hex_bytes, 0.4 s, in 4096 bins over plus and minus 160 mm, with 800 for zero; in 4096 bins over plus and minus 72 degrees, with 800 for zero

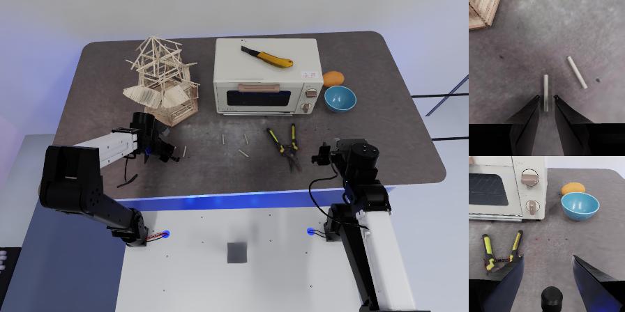R 299 699 414, -2 48 88, 100 0 2, 55. L -239 826 461, 25 90 35, 83 -1 -55, 17. Camera 847, -1 88 47, 100 1 0

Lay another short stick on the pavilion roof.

8008008008008008005B97EF7F48728048027F8FFF
